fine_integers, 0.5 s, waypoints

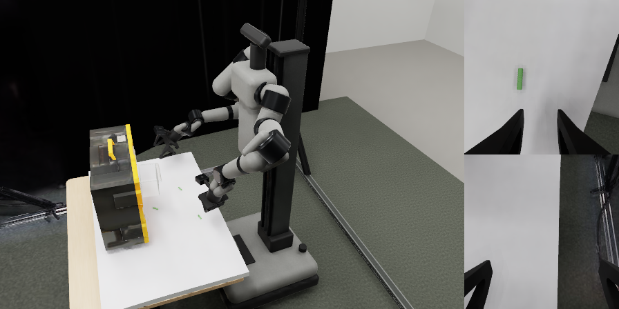R 374 -337 64, 75 -10 -65, 3 -98 19, 89. L 290 135 57, 12 -36 -93, -97 -23 -4, 28. Base. Camera 666 1277 1137, -32 -76 -56, -92 38 0
37369,-33711,6351,27088,1591,12285,8935,28962,13531,5657,22653,-17958,4779,2806,0,0,0

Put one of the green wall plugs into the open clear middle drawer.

37342,-33719,6224,27082,1592,12286,8935,27484,11668,5260,21532,-19302,3836,2806,16,-5,-39
